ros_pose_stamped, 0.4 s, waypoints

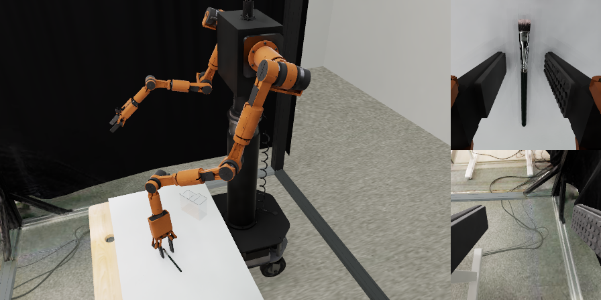R 612 -403 228, 74 -1 -67, 0 -100 0, 73. L 452 344 15, -6 16 -98, -93 -36 0, 38. Base. Camera 511 1367 1218, -24 -79 -56, -96 30 0
right_pose: {position: {x: 0.6118, y: -0.4034, z: 0.2276}, orientation: {x: 0.915, y: 0.000, z: 0.403, w: 0.003}}
right_gripper: {position: 0.0726}
left_pose: {position: {x: 0.4525, y: 0.3443, z: 0.0154}, orientation: {x: -0.822, y: 0.563, z: 0.072, w: 0.050}}
left_gripper: {position: 0.0378}
base: {forward: 0.0000, left: 0.0000, turn_left: 0.000}

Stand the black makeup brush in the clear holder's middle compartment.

right_pose: {position: {x: 0.6117, y: -0.4036, z: 0.2276}, orientation: {x: 0.915, y: 0.000, z: 0.404, w: 0.003}}
left_pose: {position: {x: 0.4530, y: 0.3418, z: 0.0179}, orientation: {x: -0.821, y: 0.565, z: 0.071, w: 0.050}}
left_gripper: {position: 0.0000}
